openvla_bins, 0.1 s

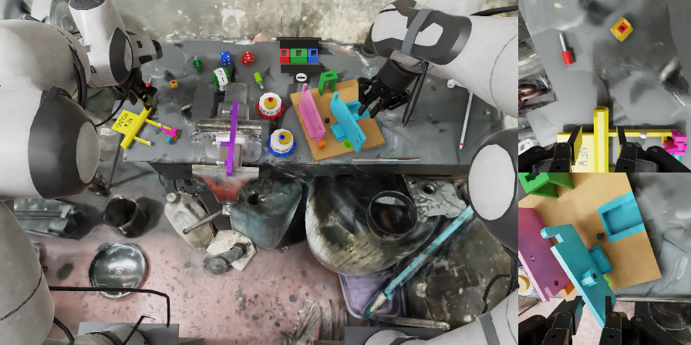R 273 -155 917, -25 49 83, 96 21 17, 28. L -329 -195 1017, 0 39 92, 92 36 -15, 41. Camera 922, 1 -39 -92

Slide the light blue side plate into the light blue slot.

127 129 127 135 128 120 80 128 128 128 128 128 128 118
